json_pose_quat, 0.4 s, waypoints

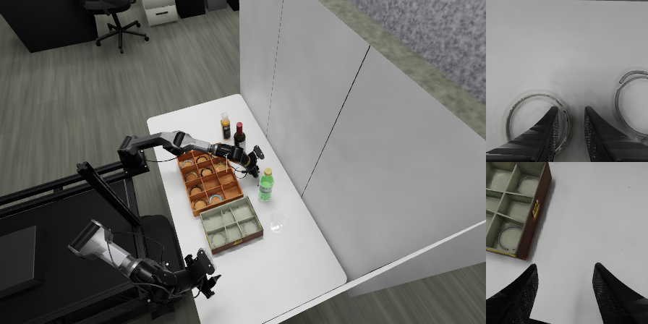R 213 -376 206, 58 16 -79, 26 -97 -1, 50. L 552 39 34, 47 2 -88, 5 -100 0, 24. Camera 246 -579 1133, 20 52 -83, 93 -36 0
{"right": {"position": [0.213, -0.376, 0.206], "rotation": [0.045, -0.939, -0.124, -0.317], "gripper": 0.050}, "left": {"position": [0.552, 0.039, 0.034], "rotation": [0.006, -0.970, -0.024, -0.241], "gripper": 0.024}}

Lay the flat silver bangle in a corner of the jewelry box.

{"left": {"position": [0.545, 0.044, 0.004], "rotation": [0.013, -0.973, -0.033, -0.230]}}
